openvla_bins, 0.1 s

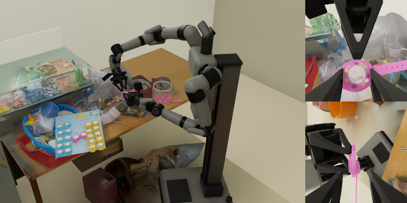R -179 -79 1993, 37 91 -17, -58 37 73, 37. L -155 -44 1974, -67 -39 63, 73 -17 66, 37. Camera 1322, 0 -83 -56

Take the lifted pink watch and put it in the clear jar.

128 128 128 128 128 128 108 128 128 128 128 128 128 75
